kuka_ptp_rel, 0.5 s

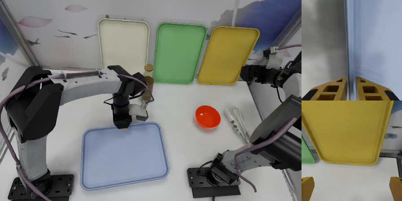R joints -42 83 67 -28 -37 -26, 356 -498 230, 83 6 -55, 3 -100 -6, 84. L joints -49 113 85 -69 8 36, 206 38 66, -18 0 -98, -98 -10 18, 8. Camera -119 1 707, 57 -11 -82, -7 -99 9

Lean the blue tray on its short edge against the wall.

R: GRIP(84.3)
L: PTP_REL {A1 17.40, A2 -23.08, A3 -11.29, A4 5.83, A5 1.72, A6 2.01}
L: GRIP(0.0)
